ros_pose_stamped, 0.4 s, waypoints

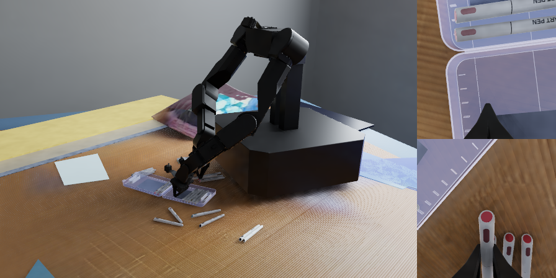R 330 -8 37, 2 -1 -100, -1 -100 1, 11. L 483 96 15, 30 -31 -90, -79 -61 -6, 0. Camera 908 1682 881, -32 -88 -34, -94 35 0
right_pose: {position: {x: 0.3300, y: -0.0081, z: 0.0373}, orientation: {x: 1.000, y: -0.006, z: 0.008, w: 0.006}}
right_gripper: {position: 0.0113}
left_pose: {position: {x: 0.4832, y: 0.0961, z: 0.0154}, orientation: {x: 0.873, y: -0.435, z: 0.210, w: 0.071}}
left_gripper: {position: 0.0000}

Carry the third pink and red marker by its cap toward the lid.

right_pose: {position: {x: 0.3955, y: -0.0818, z: 0.0578}, orientation: {x: 0.981, y: 0.195, z: 0.006, w: 0.012}}
right_gripper: {position: 0.0000}
left_pose: {position: {x: 0.4774, y: 0.0981, z: 0.0104}, orientation: {x: 0.877, y: -0.433, z: 0.196, w: 0.069}}
